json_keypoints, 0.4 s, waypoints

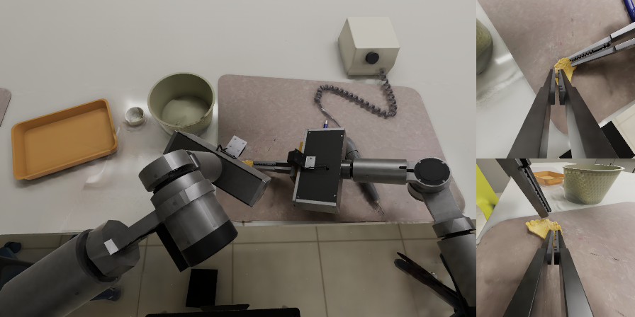R 489 -101 24, 26 85 -45, 96 -29 0, 3. L 484 -56 43, 38 -25 -89, -55 -83 0, 4. Camera 269 -41 555, 41 -3 -91, -4 -100 1
{"right": {"points": [457.9, -203.1, 78.3, 478.2, -97.6, 23.7, 500.2, -104.3, 23.7]}, "left": {"points": [437.6, -25.5, 149.9, 476.9, -66.0, 43.3, 490.4, -45.7, 43.4]}}

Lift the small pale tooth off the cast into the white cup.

{"right": {"points": [458.0, -203.0, 78.3, 479.0, -97.6, 23.8, 499.5, -103.9, 23.8]}, "left": {"points": [445.6, -32.9, 138.8, 486.6, -73.4, 33.0, 498.8, -55.3, 33.0]}}
